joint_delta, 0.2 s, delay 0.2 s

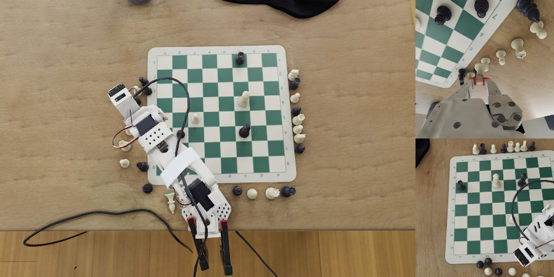R joints -34 -17 26 55 -269, 183 131 88, 36 24 -90, -54 84 1, 10. Camera 1 0 715, 20 -2 -98, -7 -100 1

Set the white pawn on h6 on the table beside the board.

R421831228448499494
